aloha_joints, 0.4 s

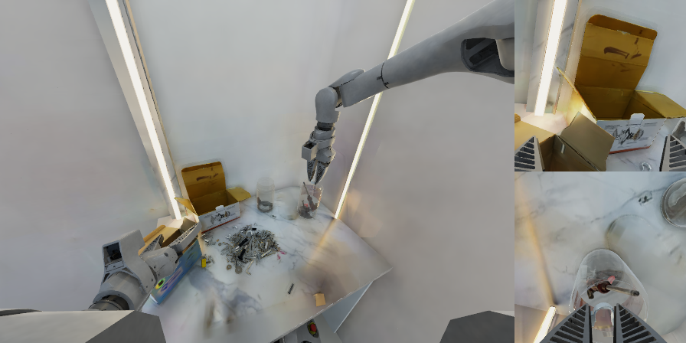R joints 59 -27 -147 -79 33 9 63, 460 -226 221, 12 -6 -99, 78 62 5, 22. L joints 142 -17 -10 -168 -18 30 -10, 211 268 188, 93 2 -37, 14 -94 30, 119. Base. Camera -119 24 603, 86 0 -51, 0 -100 0
[2.482, -0.304, -0.182, -2.932, -0.311, 0.532, -0.183, 0.99, 1.027, -0.467, -2.566, -1.381, 0.570, 0.163, 1.093, 0.19, 0.000, 0.000, 0.000]

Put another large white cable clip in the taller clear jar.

[2.482, -0.304, -0.182, -2.932, -0.311, 0.532, -0.183, 0.99, 1.022, -0.466, -2.568, -1.356, 0.570, 0.175, 1.092, 0.15, 0.000, 0.000, -0.001]
